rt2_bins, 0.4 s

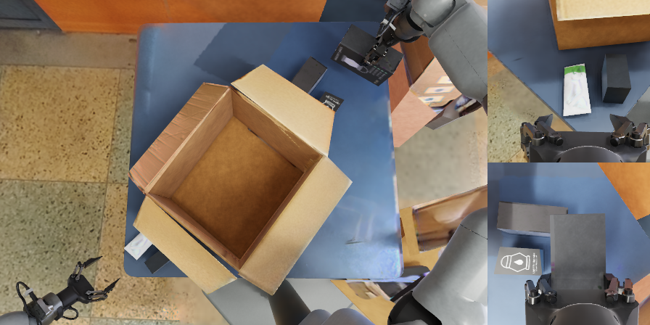R 470 -713 252, 18 -2 -98, 26 -96 7, 72. L 535 302 105, 1 -65 -76, -100 -1 0, 89. Camera 357 -101 1138, 13 -12 -98, -68 -74 0

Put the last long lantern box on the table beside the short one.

0 108 124 87 135 139 115 166 128 128 128 128 128 128 0
